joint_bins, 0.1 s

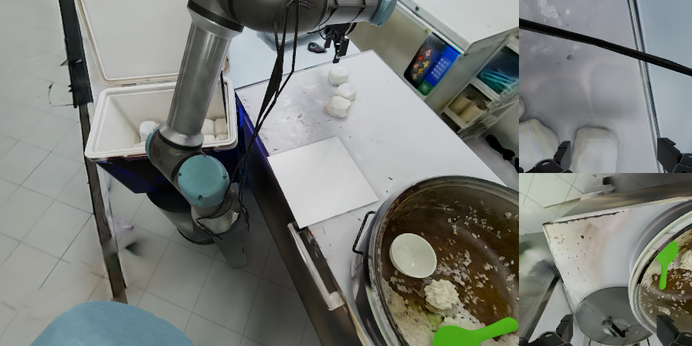R joints 46 -126 109 -96 -71 -41, 378 -370 684, 48 -2 -88, 1 100 -2, 88. L joints 121 -55 75 -110 -90 31, 543 781 369, 0 -1 -100, 1 100 -1, 87. Camera 62 2 1009, 12 47 -88, 97 -24 0

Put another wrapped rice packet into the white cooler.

128 128 128 128 128 128 255 128 128 128 128 128 129 255
